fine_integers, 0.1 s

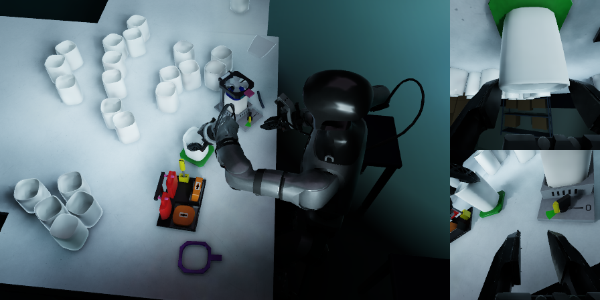R 209 -190 73, 86 13 -49, -11 -90 -42, 31. L 398 -37 94, 65 -10 -76, 15 99 0, 79. Camera 58 608 1090, 20 -53 -83, -94 -35 0
20946,-19041,7261,-24273,4400,-13609,3106,39767,-3684,9398,1847,24231,-686,7897

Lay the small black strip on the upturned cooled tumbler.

20490,-21793,6755,-25927,7415,-13074,3046,38409,-3892,11940,1683,24365,-988,7980
